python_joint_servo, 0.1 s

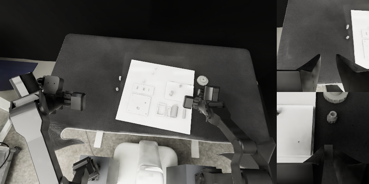R joints 3 90 47 -12 5 7, 375 -249 41, 56 -6 -82, -11 -99 0, 10. L joints 31 67 78 -67 21 27, 266 337 262, 63 -4 -77, -5 -100 1, 24. Camera 19 55 854, 43 2 -90, 8 -100 2
right.servo_j([0.044, 1.579, 0.815, -0.208, 0.087, 0.124])
right.gripper.move(0.010)
left.servo_j([0.538, 1.167, 1.360, -1.168, 0.369, 0.474])
left.gripper.move(0.024)

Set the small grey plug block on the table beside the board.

right.servo_j([0.032, 1.550, 0.715, -0.137, 0.085, 0.120])
right.gripper.move(0.004)
left.gripper.move(0.025)
